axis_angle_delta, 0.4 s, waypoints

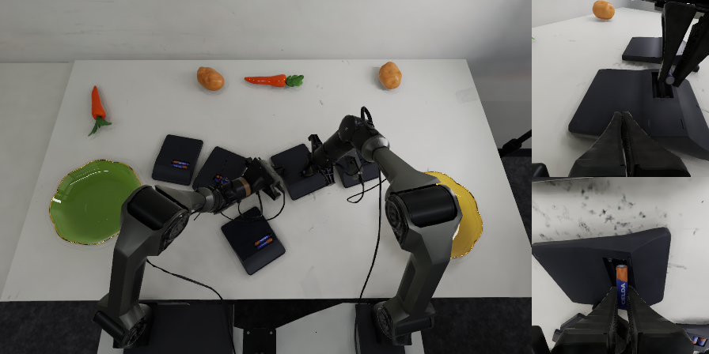R 381 -132 51, -1 38 -93, -96 -27 -9, 9. L 396 -54 27, 54 -76 -37, -81 -58 1, 0. Camera 5 -5 857, 41 -1 -91, -1 -100 0

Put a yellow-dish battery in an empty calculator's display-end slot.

right position: 0.3 -0.7 -0.4; rotation: -0.43 0.79 -0.43 0.5; gripper: 0.0
left position: -0.4 0.5 -1.6; rotation: 0.77 0.64 0.00 2.9
